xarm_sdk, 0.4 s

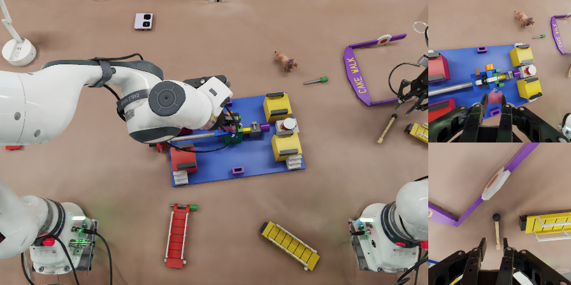R 393 -653 78, -40 29 -87, -60 -80 0, 32. L 268 -10 227, 25 -34 -90, -9 -94 33, 25. Camera -94 15 1027, 35 1 -94, 1 -100 -1
right.set_servo_cartesian([392.6, -652.7, 78.0, 179.7, 30.0, -36.7])
right.set_gripper_position(322)
left.set_servo_cartesian([268.2, -10.3, 227.0, 160.0, -15.7, 0.0])
left.set_gripper_position(248)

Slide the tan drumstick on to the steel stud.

right.set_servo_cartesian([392.6, -652.7, 78.0, 179.7, 30.0, -36.8])
left.set_servo_cartesian([265.2, -8.9, 199.7, 158.7, -13.5, 13.3])
left.set_gripper_position(1)
